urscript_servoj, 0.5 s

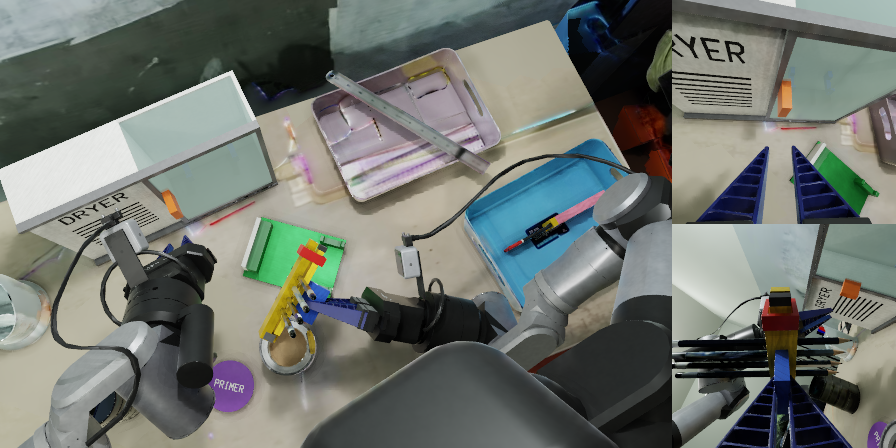R joints -36 -57 102 -114 112 69 121, 261 -27 223, 68 69 27, 39 -2 -92, 12. L joints -59 61 -61 -129 30 72 3, 441 94 188, 68 -22 -70, -11 -97 20, 25. Camera 172 -11 982, 21 -13 -97, -53 -85 0
servoj([-0.6226, -0.9964, 1.7850, -1.9843, 1.9575, 1.2081, 2.1061]) # right
rq_move(225) # right
servoj([-1.0310, 1.0560, -1.0579, -2.2565, 0.5175, 1.2511, 0.0502]) # left
rq_move(193) # left

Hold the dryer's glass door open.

servoj([-0.5748, -0.9984, 1.7273, -1.9799, 1.9933, 1.1700, 2.1303]) # right
rq_move(255) # right
servoj([-1.0227, 0.9952, -1.1125, -2.2498, 0.3243, 1.3062, 0.1058]) # left
rq_move(195) # left
